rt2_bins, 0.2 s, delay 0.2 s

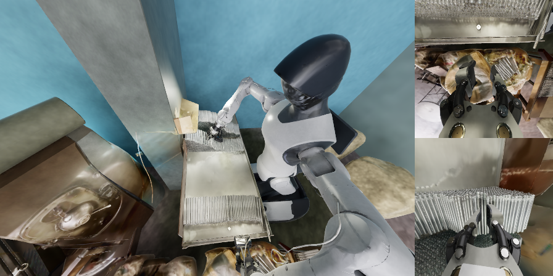R 438 -242 167, 57 27 -77, 79 5 61, 11. L 314 503 189, 1 -38 -93, -100 -3 0, 29. Camera 476 444 1009, -4 -64 -77, -100 6 -1

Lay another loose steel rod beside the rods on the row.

0 129 122 126 128 128 128 235 128 128 128 128 128 128 192
